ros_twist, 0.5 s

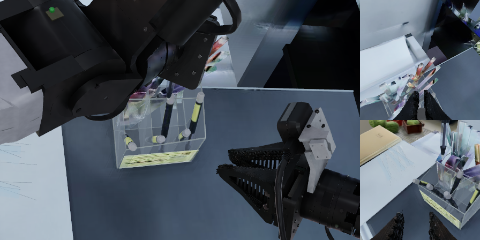R 238 -246 176, 55 73 -41, 76 -64 -12, 25. L 356 -175 271, 65 -52 -56, -52 -84 17, 8. Camera -8 -2 717, 47 -29 -83, -14 -96 26

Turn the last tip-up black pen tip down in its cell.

right_twist: {linear: {x: -0.001, y: -0.001, z: -0.012}, angular: {x: -0.29, y: -0.07, z: 0.13}}
right_gripper: {position: 0.026}
left_twist: {linear: {x: -0.003, y: -0.007, z: -0.009}, angular: {x: 0.06, y: -0.02, z: 0.01}}
left_gripper: {position: 0.000}
